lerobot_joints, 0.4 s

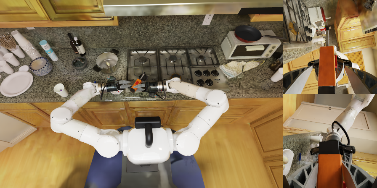R joints 23 -45 -45 -99 -26 -34 -47, 399 74 203, -5 100 -3, -16 2 99, 34. L joints 145 24 -117 -93 -137 43 -62, 422 117 211, 16 -99 3, -21 -1 98, 56. Camera -160 18 1092, 49 1 -87, 0 -100 -2
{"right_j1.pos": 23.1, "right_j2.pos": -44.9, "right_j3.pos": -45.4, "right_j4.pos": -98.9, "right_j5.pos": -26.4, "right_j6.pos": -33.9, "right_j7.pos": -46.8, "right_grip.pos": 40, "left_j1.pos": 144.6, "left_j2.pos": 24.1, "left_j3.pos": -117.3, "left_j4.pos": -92.8, "left_j5.pos": -137.1, "left_j6.pos": 42.8, "left_j7.pos": -62.2, "left_grip.pos": 66}

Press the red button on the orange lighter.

{"right_j1.pos": 23.8, "right_j2.pos": -43.6, "right_j3.pos": -45.3, "right_j4.pos": -99.2, "right_j5.pos": -27.9, "right_j6.pos": -33.9, "right_j7.pos": -47.6, "right_grip.pos": 24, "left_j1.pos": 147.2, "left_j2.pos": 26.9, "left_j3.pos": -118.4, "left_j4.pos": -91.7, "left_j5.pos": -137.9, "left_j6.pos": 42.9, "left_j7.pos": -64.1, "left_grip.pos": 66}
